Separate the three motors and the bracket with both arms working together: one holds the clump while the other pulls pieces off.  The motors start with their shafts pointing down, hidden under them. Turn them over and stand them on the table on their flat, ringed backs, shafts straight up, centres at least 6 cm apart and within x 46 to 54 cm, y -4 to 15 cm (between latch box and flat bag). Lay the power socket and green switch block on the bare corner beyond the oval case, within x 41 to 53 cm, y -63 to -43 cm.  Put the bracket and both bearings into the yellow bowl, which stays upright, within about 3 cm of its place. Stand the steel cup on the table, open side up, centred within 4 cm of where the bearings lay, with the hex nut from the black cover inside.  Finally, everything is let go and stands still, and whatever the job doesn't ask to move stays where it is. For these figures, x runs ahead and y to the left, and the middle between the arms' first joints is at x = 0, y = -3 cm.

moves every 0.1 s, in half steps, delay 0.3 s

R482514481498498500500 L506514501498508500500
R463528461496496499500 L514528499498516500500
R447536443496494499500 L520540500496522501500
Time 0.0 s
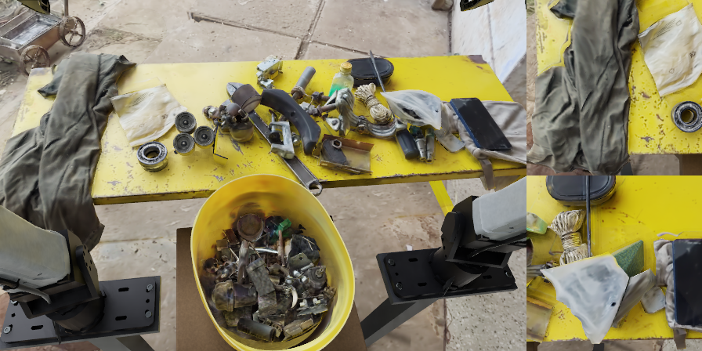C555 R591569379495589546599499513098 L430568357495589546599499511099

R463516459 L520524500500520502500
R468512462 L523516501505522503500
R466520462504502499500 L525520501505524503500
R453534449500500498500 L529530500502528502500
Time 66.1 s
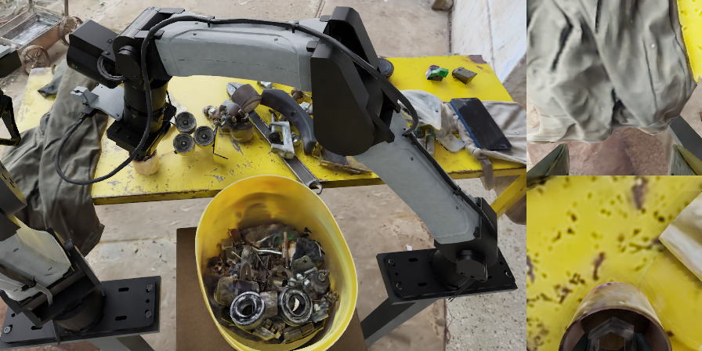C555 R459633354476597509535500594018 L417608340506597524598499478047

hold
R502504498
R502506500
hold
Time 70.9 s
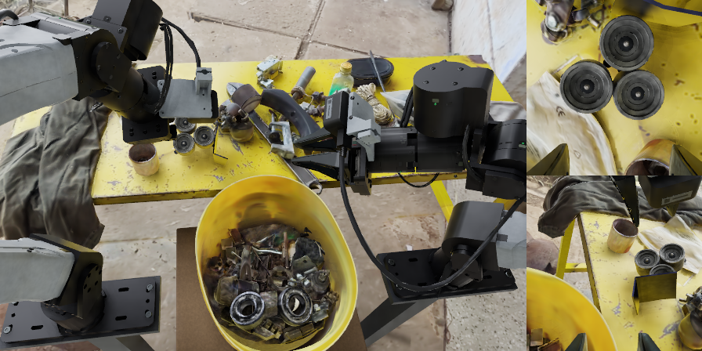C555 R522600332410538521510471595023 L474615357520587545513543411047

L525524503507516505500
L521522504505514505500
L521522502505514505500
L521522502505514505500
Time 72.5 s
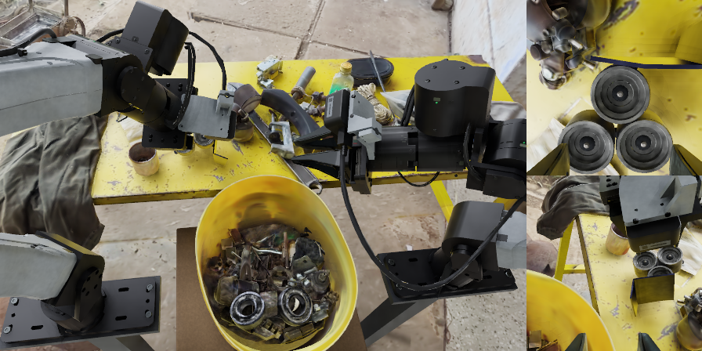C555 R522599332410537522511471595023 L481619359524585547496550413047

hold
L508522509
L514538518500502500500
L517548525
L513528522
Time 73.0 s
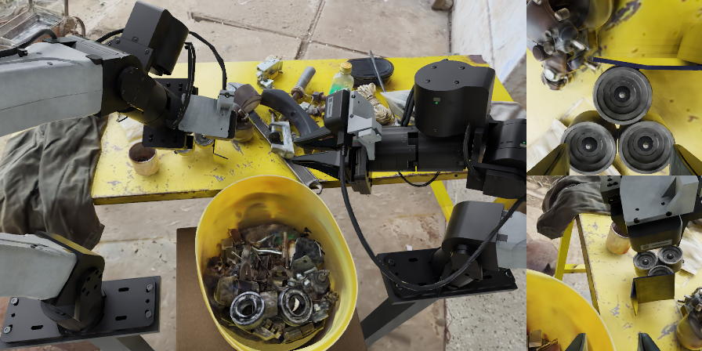C555 R522599332410538522511471595023 L481620359524584548496550414047

L514514526507502494500
L514510526507502494500
L513516522505502495500
L511518516
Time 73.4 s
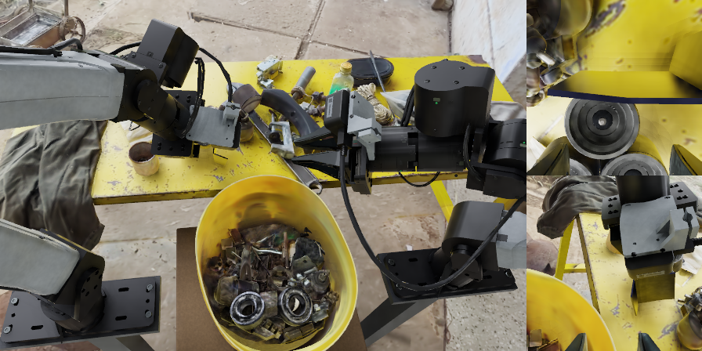C555 R522599332410538522511471595023 L483627361523586545494547412047

L511512514
L511510514
L511510514
L511512512
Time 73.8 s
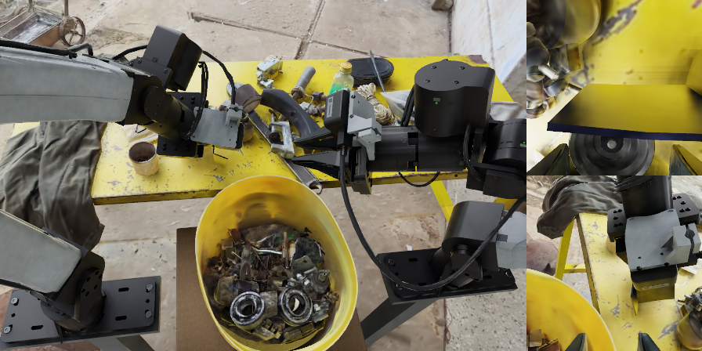C555 R522599332410538522511471595023 L484630364524585547494549413047

L510510508
L507506505
L505502503
L504502501
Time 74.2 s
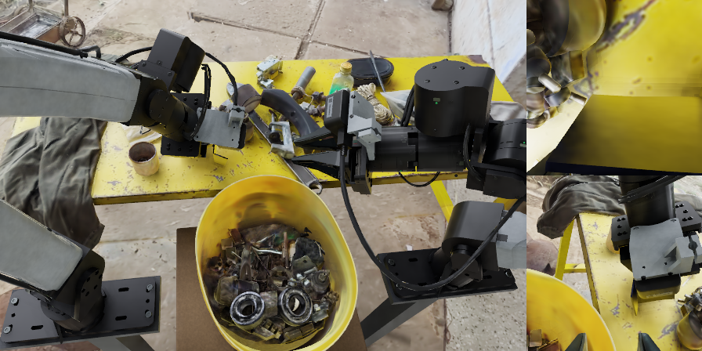C555 R522599332410538522511471595023 L485632366525584548494550414047

hold
L502502500498502498460
L502502500498502498460
L502500500500500498463
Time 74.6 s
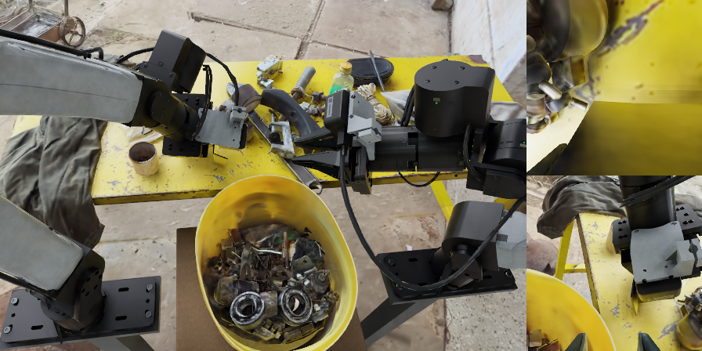C555 R522599332410538522511471595023 L486633366525584548494551414047

L500500500500500498463
L500500500500500498463
L502470500
L502442500
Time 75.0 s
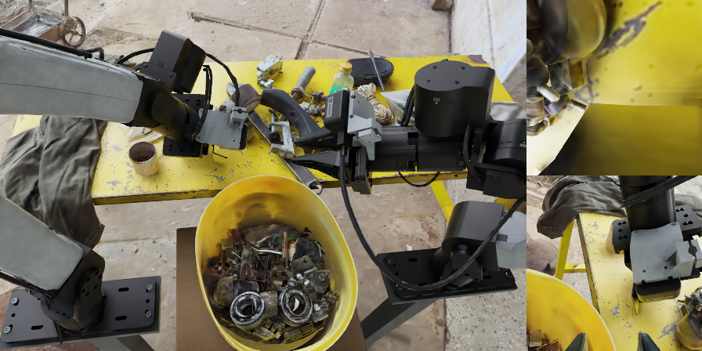C555 R522599332410538522511471595023 L486633366526584548494551414038

L507422493497500496490
L511402494501500494490
R488510502 L523398491499498478490
R478518504 L532402485495496464490
R471526508 L541420469488496453490
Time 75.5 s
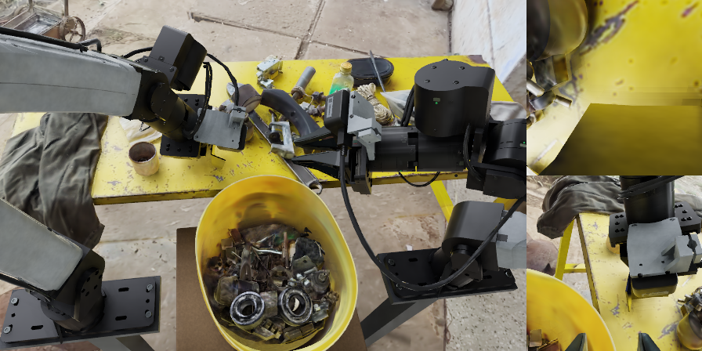C555 R522599332410538522511471595023 L485632363525587542493545411038

R467532507 L545430460484496450490
R476524503 L545434462483494448490
R486514501 L542438467486496452490
R494504499 L537446470487496458490
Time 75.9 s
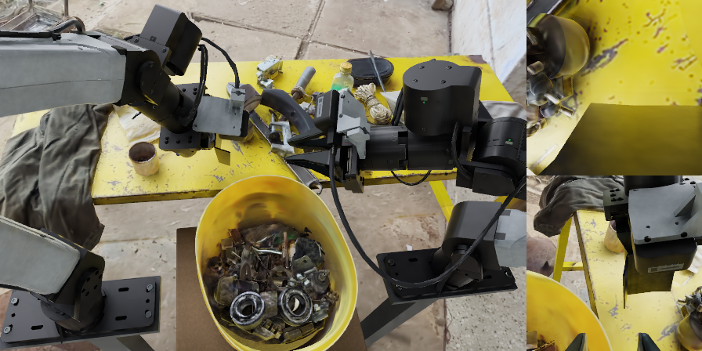C555 R519602334411539522511471595023 L489623358536587535498538407038

R498504498 L527456480494496469490
R499508496 L523458485496496472490
R499512496 L522458489499498474490
R501510496 L522456489499498474490
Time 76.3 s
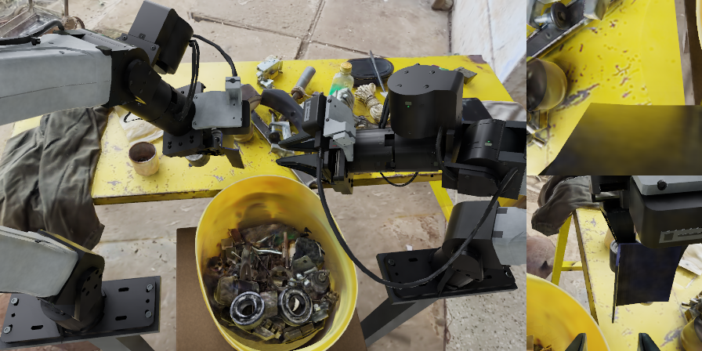C555 R517603334411539522510470595023 L494619352551582527506527404038

R499508496 L523456491501498473490
L521456492501498475490
L521456494501498475490
L522454497503498475490
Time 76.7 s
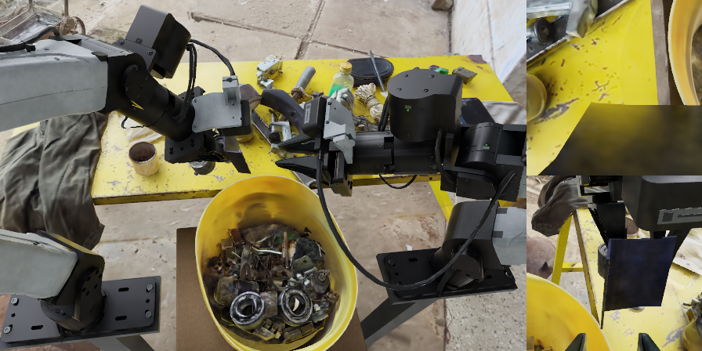C555 R517604334410538522511471595023 L496619348556580522509521403038

L518456500506500478490
L515458505509500482490
L515458511511500485490
L513460514511500485490
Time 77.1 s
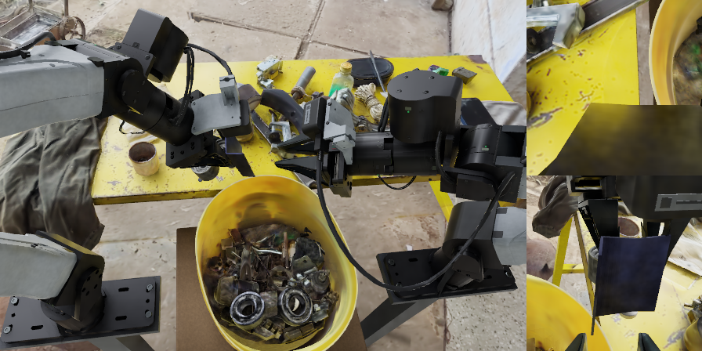C555 R517604334410538522511471595023 L497618346560577519511515402038

L513460514511500485490
L513460514512500487490
L511464512512500487490
L508472511511500492490
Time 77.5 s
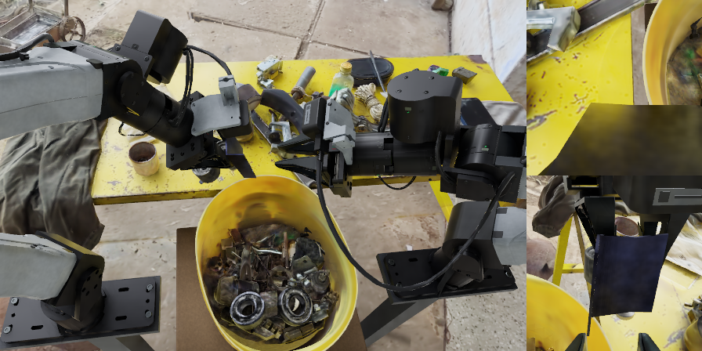C555 R517604334410538522511471595023 L497618345562576519512514402038

L506480509507500494490
L504490507
L501494506
L501496506
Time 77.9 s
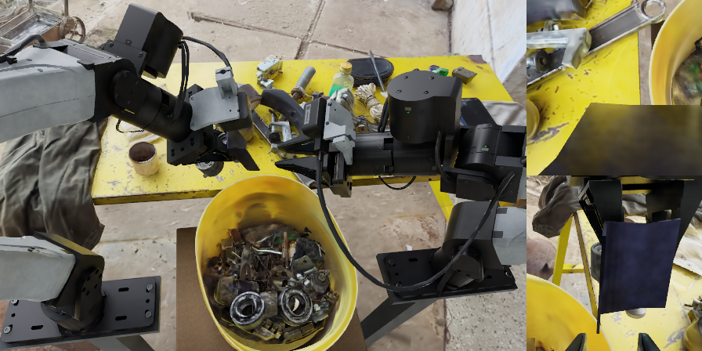C555 R517604334410538522511471595023 L499614346565573521513517402038

L501496504
L501496504
L501496504
L501496504
L501498504
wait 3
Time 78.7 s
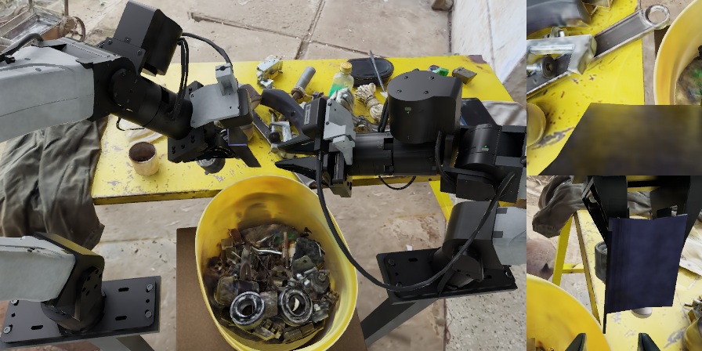C555 R517604334410538522511471595023 L499613346566572523513519403038

R484508501499500504500
R468514503497502507500
R458514505498502511500
R469498508500504512500
R472480514503504516500
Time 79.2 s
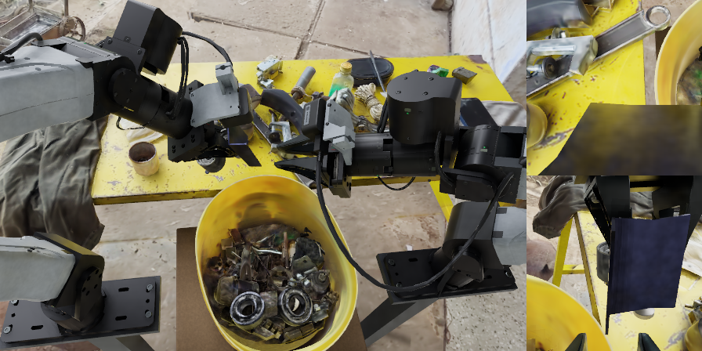C555 R516605333410538521510471595023 L499613347566571523513519403038

R472468514504504518500
R470480512502502512500
R473482510502502510500
R473476510504502509500
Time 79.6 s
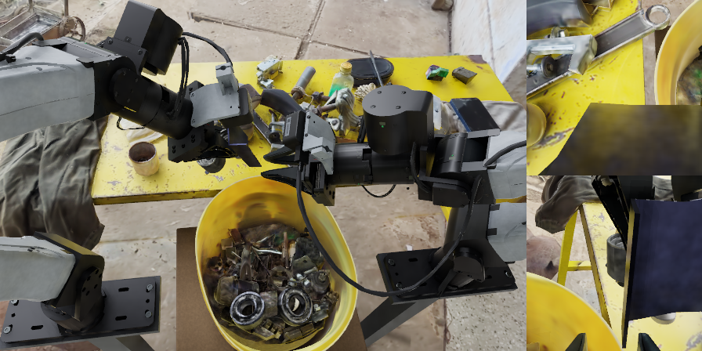C555 R512611334410539521511473596023 L499613347566572522513519403038

R473474510504502511500
R472472512504502511500
R474470512502502512500
R478464511502502512500
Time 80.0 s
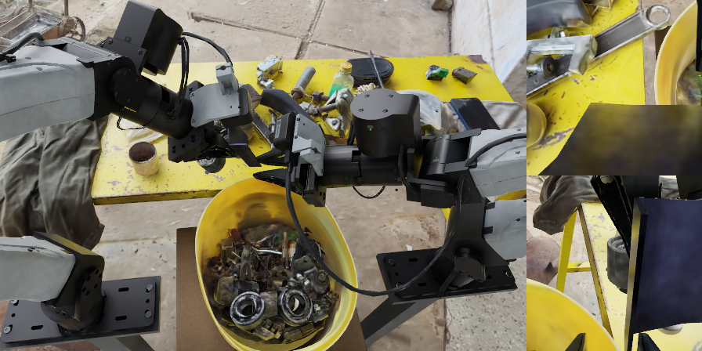C555 R509613334411540521511474596023 L499613347566572523513519403038

R481462508504502511500
R485464507504502511500
R487468507504502509500
R488470509502502510500
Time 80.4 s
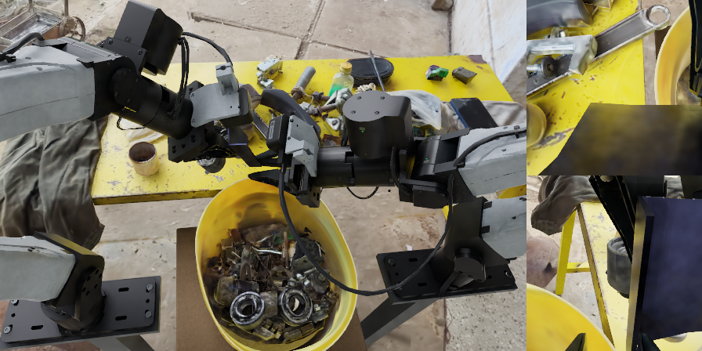C555 R507614335411539521511474596023 L499613347566572523513519403038

R489474506502500508500
R493482504
R498494502
hold
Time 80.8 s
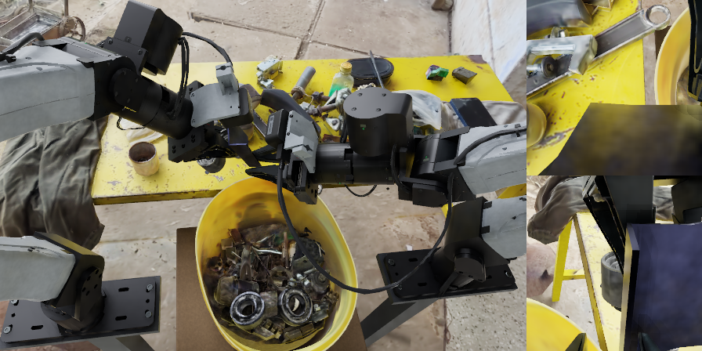C555 R506611335410537522512473595023 L499613347566572523513519403038

hold
hold
R500502498500500500477
R500502498500500500477
R500502500500500500493
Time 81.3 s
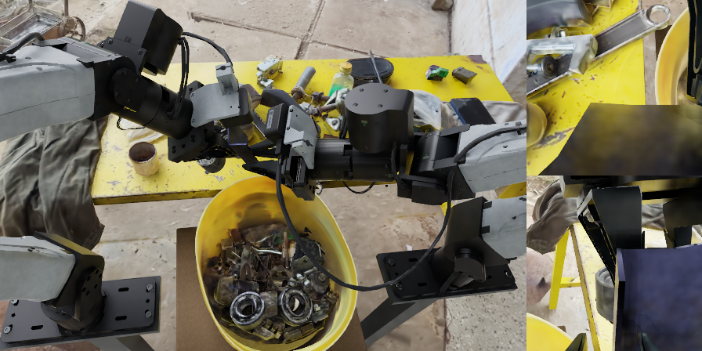C555 R505609336409535522513472595023 L499613347566572523513519403038

hold
hold
hold
R513504493
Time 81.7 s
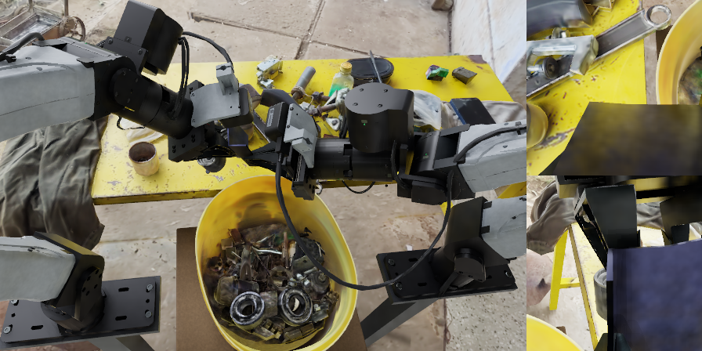C555 R505609336409535523514474595002 L499613347566572523513519403038

R525502493
R532504489
R528506488 L498502498
R524512489 L494504499
R523518493497498495499 L495504497
R527518494497500495499 L497504496
R529516494 L497502496
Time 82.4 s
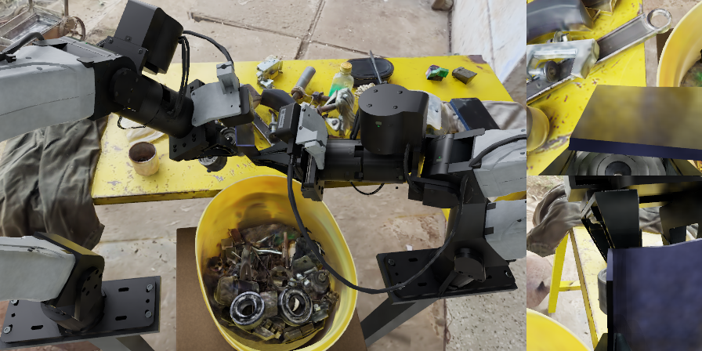C555 R508607335408532523514472595002 L500612347567571523513520403038

R527514494 L497502496
R525516495497502495499
R518518496497502495499
R514520497497502495499
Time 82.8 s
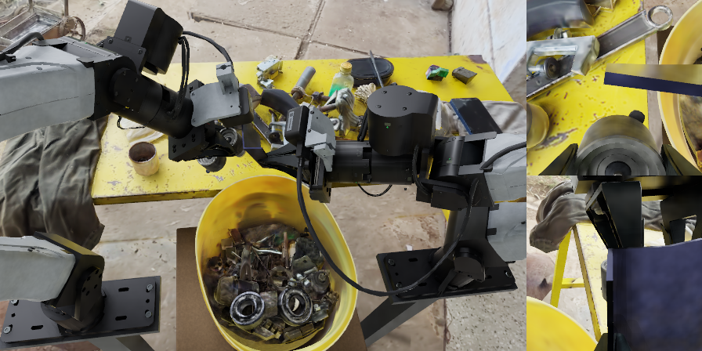C555 R511607334408532522513472595002 L499613347566572523513519403038

R510520498497502495499
R510518500
R508516500
R508514500
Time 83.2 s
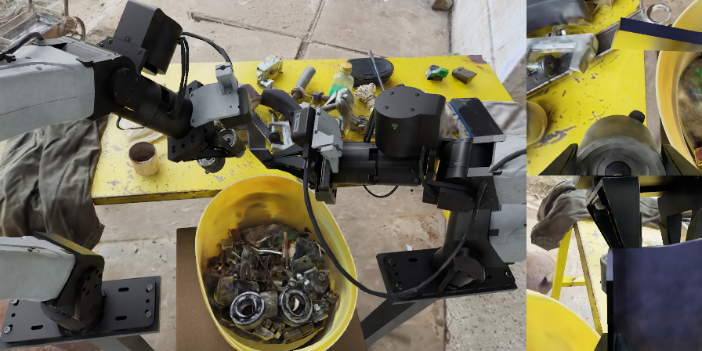C555 R512607334408533522513472595002 L499613347566572523513519403038

R508512500
R506504501
hold
hold
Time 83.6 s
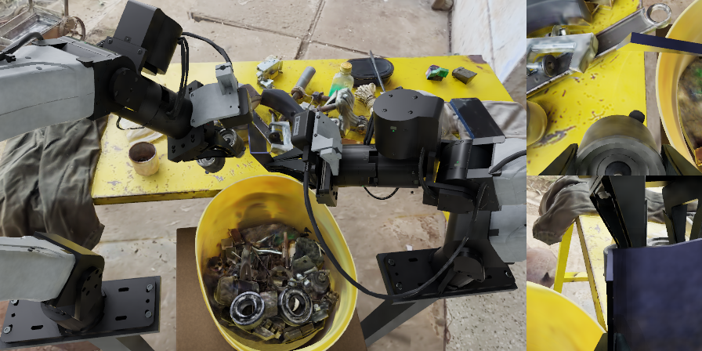C555 R513609333409534522512472595002 L499613347566572523513519403038

hold
hold
R498510492495500485499 L498496511492488491490
R498518482491500467499 L495494524483476485490
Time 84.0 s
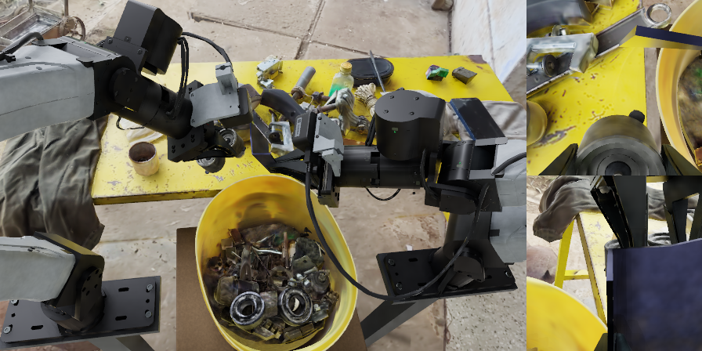C555 R514609333409535522512472595002 L499613347566572523513519403038

R497520476487500456499 L493490534477466478490
R496518470486500450499 L496488540474462473490
R502532471482502444499 L498486541471462469490
R510544471482504441499 L498484541471462467490
R514546470482504441499 L496482542470462465490
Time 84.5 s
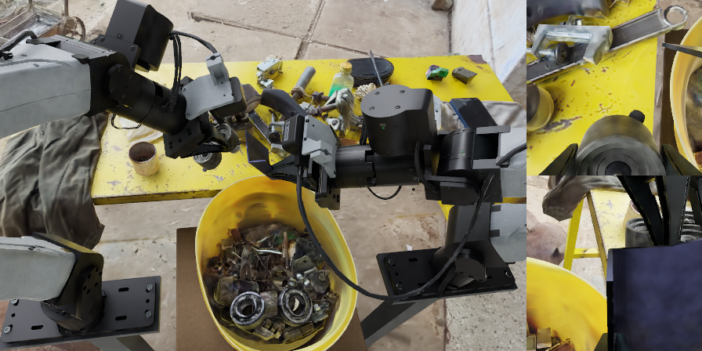C555 R513611331414548520508474596002 L496613350566571526526511404038

R514542470483504440499 L496480542472462465490
R514540470484504442499 L497478544472462463490
R514538470484504442499 L494480542472462463490
R517546472484504442499 L492480542470464463490
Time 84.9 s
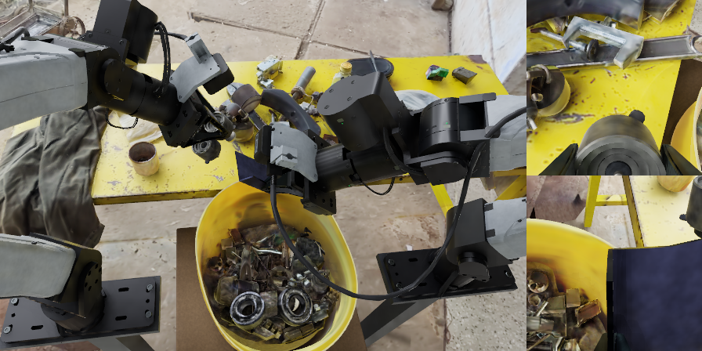C555 R512615326431571514501481598002 L494612355569566531546493411038

R519554474484504442499 L490482541470464461490
R520572479484504444499 L490482539472468463490
R521584485485502446499 L489478537474470463490
R520570488487502458499 L494482530479478470490
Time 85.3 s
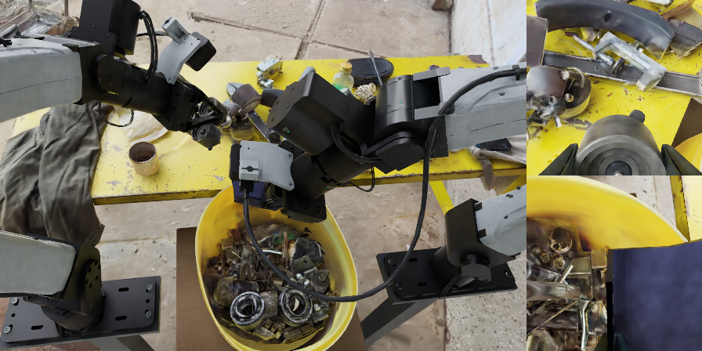C555 R512621323453588508497489599002 L491610361571560537561473425038

R514562489492500469499 L497484525482482473490
R508550490494500481499 L498484521485486475490
R503548493493500485499 L498484521487488478490
R499546494494500489499 L498484519492490479490
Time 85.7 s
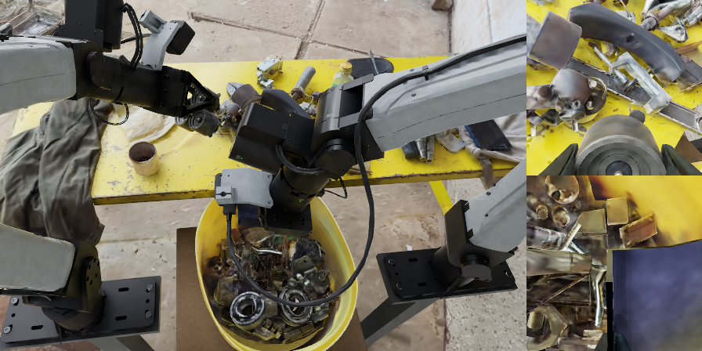C555 R514633321475597504497495600002 L488608366572556541567457439038

R500540492494500491499 L502486518492492483490
R502534489494498491499 L501486516495494485490
R504524491496500493499 L504488511498496488490
R508518490496500493499 L501488514495494487490
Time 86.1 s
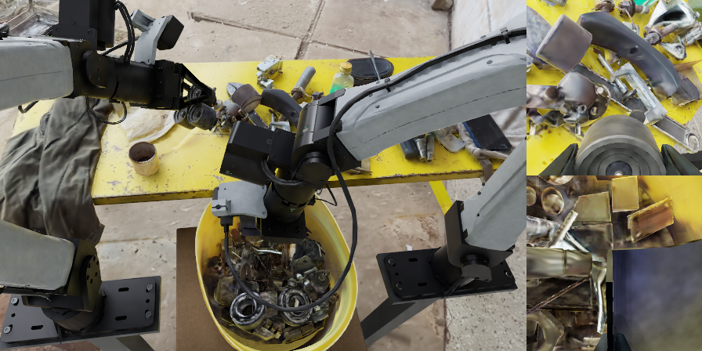C555 R515641321484599502497498600002 L486608368573552543568447449038

R510514490496500493499 L499486516495492485490
R512512491496500493499 L496488519492490481490
R512512491496500491499 L494488520492490481490
R512510491496500493499 L494488520490490480490
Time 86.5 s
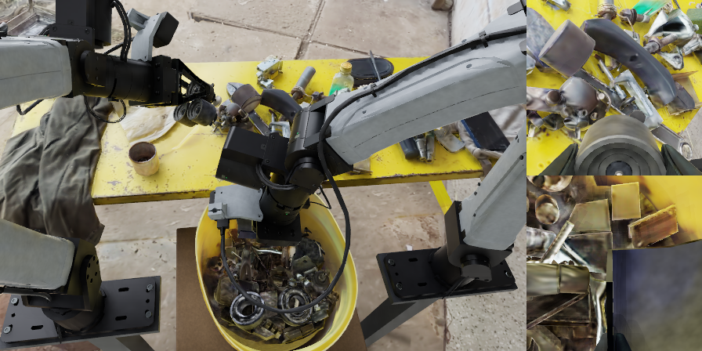C555 R514643321484599502497498600002 L485607369574551544568443453038

R511508494496500493499 L499490515492494483490
R507502494 L504490509498498488490
R505502497 L507492507500502492490
L507492507501502494490
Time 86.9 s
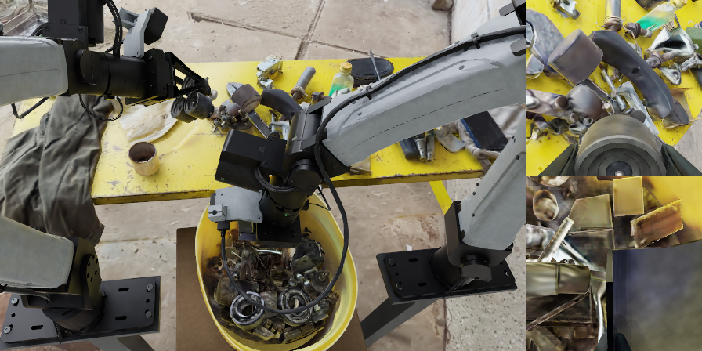C555 R514644321486599501497499600002 L483606371574549547567436462038

L507492505501502494490
R496498499 L507492505501502494490
R496498499 L505494505503502495490
R496498499 L505494505
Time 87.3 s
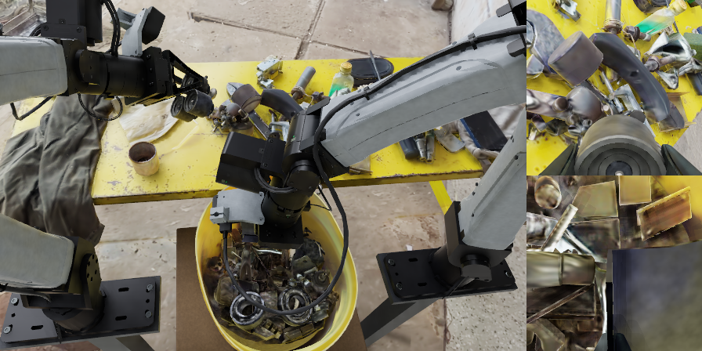C555 R515645320488599500497500600002 L483606372574548547566434464038

R496496501 L503496504
R496496501
R496496501
R496498501
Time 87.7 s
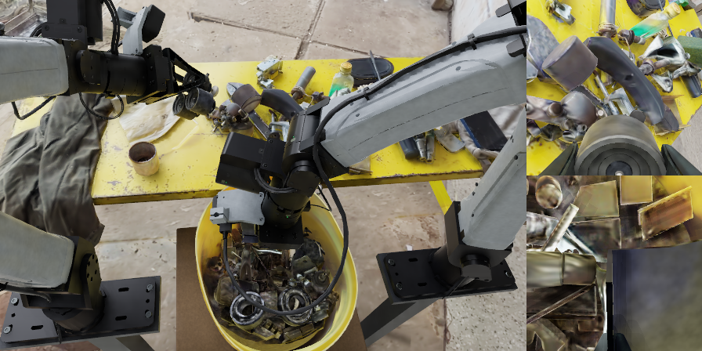C555 R515645320488599500497500600002 L483605372575546547564433463038

hold
hold
hold
R500500500500500500519
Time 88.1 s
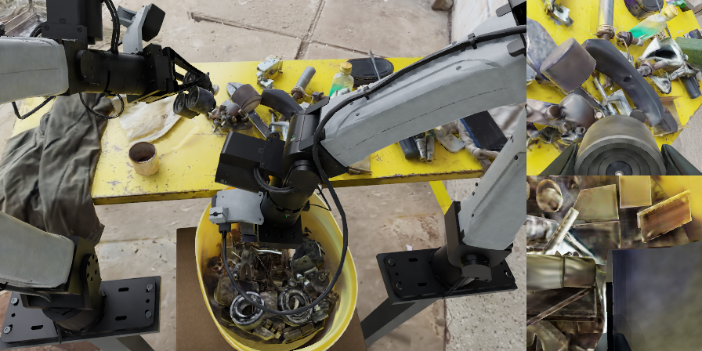C555 R515645320487599500497500600002 L483605373576545547564433462038

R500500500500500500519
R500500500500500500513
hold
hold
hold
